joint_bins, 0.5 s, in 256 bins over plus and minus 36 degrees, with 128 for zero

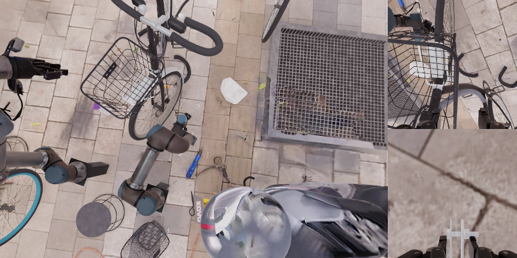R joints 77 -16 92 -166 -90 41, 615 -300 43, 0 0 -100, 80 61 -1, 29. L joints 64 -88 50 -86 -94 -13, 550 157 1071, 47 -31 -83, 29 94 -19, 48. Camera 389 -476 1812, 12 4 -99, 31 -95 0

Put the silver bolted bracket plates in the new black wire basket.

127 105 125 148 122 126 1 128 128 128 128 128 128 140
